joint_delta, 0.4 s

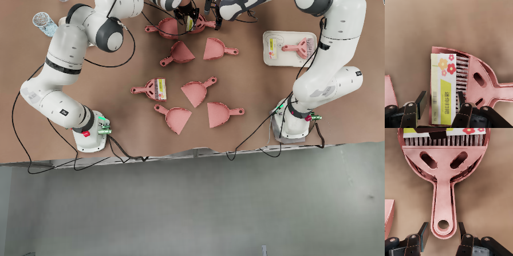R joints 10 37 22 -110 -16 149 -37, 540 -186 23, 3 10 -99, 98 -21 0, 48. L joints -38 58 -7 -68 0 133 -32, 570 -27 31, 3 -16 -99, -17 -97 16, 51. Camera -315 8 1161, 22 -1 -98, -7 -100 -1

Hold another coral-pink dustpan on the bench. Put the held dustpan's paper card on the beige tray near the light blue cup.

R503509499508496501512501 L500499501498498501501501
